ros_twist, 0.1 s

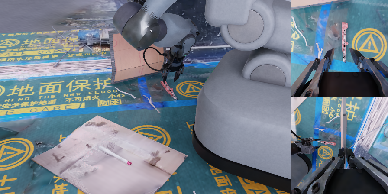R 424 -234 278, 1 1 -100, 80 -60 0, 7. L 256 -146 73, 28 -30 -91, -71 -70 1, 49. Camera -155 941 674, 38 -77 -51, -90 -44 0

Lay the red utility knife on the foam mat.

right_twist: {linear: {x: 0.000, y: 0.000, z: 0.000}, angular: {x: 0.00, y: 0.00, z: 0.00}}
right_gripper: {position: 0.000}
left_twist: {linear: {x: 0.000, y: -0.024, z: -0.020}, angular: {x: 0.00, y: 0.00, z: 0.00}}
left_gripper: {position: 0.050}
